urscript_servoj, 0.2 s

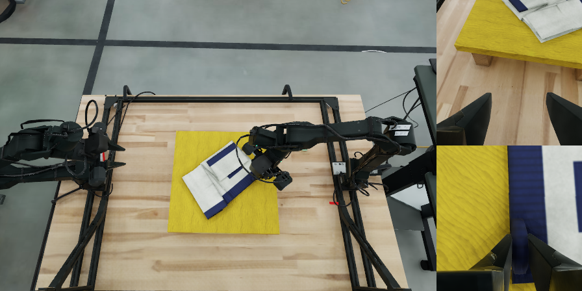R joints -9 90 62 -41 -19 -44, -4 -114 124, -27 37 -89, 78 63 3, 12. L joints 11 20 44 -66 1 0, 24 319 230, 12 -74 -66, -99 -16 0, 44. Camera -306 15 1041, 41 0 -91, 0 -100 0
servoj([-0.1517, 1.5775, 1.0835, -0.7186, -0.3295, -0.7761]) # right
rq_move(217) # right
servoj([0.1839, 0.3481, 0.7672, -1.1495, 0.0100, 0.0065]) # left
rq_move(113) # left

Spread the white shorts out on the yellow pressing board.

servoj([-0.1508, 1.5596, 1.1190, -0.7580, -0.3175, -0.7814]) # right
rq_move(255) # right
rq_move(115) # left
